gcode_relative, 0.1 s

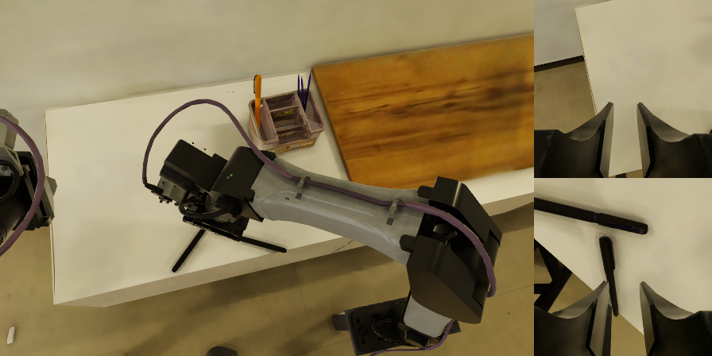R 233 -21 55, 13 15 -98, 88 -48 4, 32. L 298 249 201, 80 -14 -58, -18 -98 0, 24. Camera 65 18 737, 33 -16 -93, -19 -98 10

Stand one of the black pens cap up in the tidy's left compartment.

T1 G91 G1 X-0.1 Y-0.6 Z0.5 A-0.2 B0.1 C0.1 S31.6
T2 G91 G1 X0.0 Y0.0 Z0.0 A0.0 B0.0 C0.0 S23.8
